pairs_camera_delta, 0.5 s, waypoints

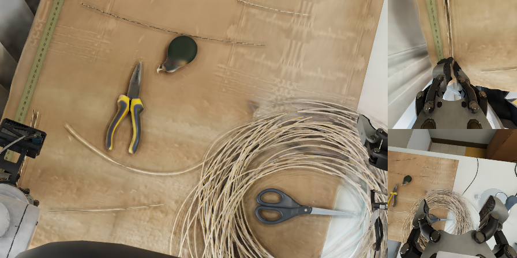R 285 -12 853, 7 -65 76, 100 7 -2, 121. L -295 104 1047, -18 -7 98, 92 34 19, 1. Camera 1060, 0 -22 -97

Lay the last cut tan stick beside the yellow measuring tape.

L: position x=+3 y=-3 z=-18 rotation rx=+0.0 ry=+0.1 rz=+0.8 grip=+14
